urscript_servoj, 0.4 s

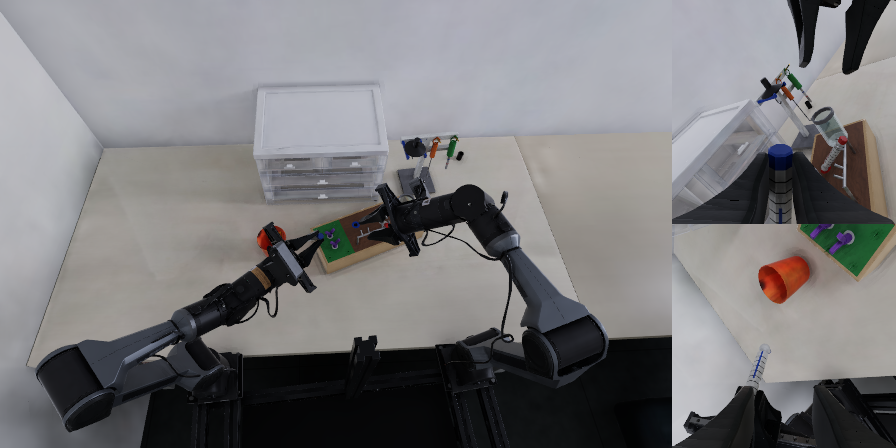R joints 10 72 -61 48 63 43, 231 -68 289, 18 74 -64, -58 -45 -68, 32. L joints -52 60 -20 2 -30 32, 216 48 276, 65 -75 -10, -66 -51 -55, 13. Camera -159 30 990, 50 -3 -87, -5 -100 1
servoj([0.1787, 1.2509, -1.0655, 0.8449, 1.0995, 0.7534]) # right
rq_move(172) # right
servoj([-0.9061, 1.0508, -0.3427, 0.0350, -0.5246, 0.5619]) # left
rq_move(223) # left

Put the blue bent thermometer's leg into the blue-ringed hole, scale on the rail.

servoj([0.2415, 1.2475, -0.9933, 0.9153, 1.0449, 0.8099]) # right
rq_move(171) # right
servoj([-1.0105, 1.1429, -0.3464, 0.0381, -0.6804, 0.6430]) # left
rq_move(238) # left
